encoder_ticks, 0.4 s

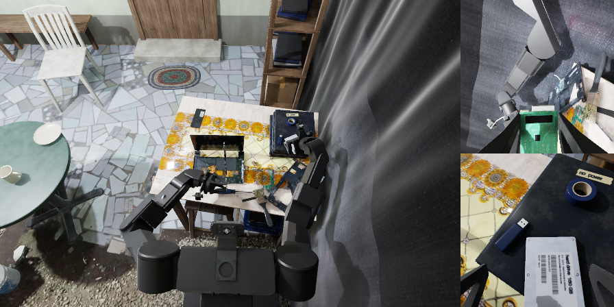R joints -45 12 -20 -61 -14 48 70, 633 -300 148, 64 32 -69, 44 -90 -1, 100. L joints 32 -30 -46 86 -37 -15 69, 377 32 155, -26 -96 8, -31 1 -95, 36. Camera -105 -28 1265, 51 3 -86, 4 -100 -2
1536,2187,1816,1357,1893,2590,2840,100,2417,1703,1522,3026,1630,1873,2830,36

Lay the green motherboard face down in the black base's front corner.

1524,2192,1813,1374,1901,2603,2842,100,2417,1703,1522,3026,1630,1873,2830,0
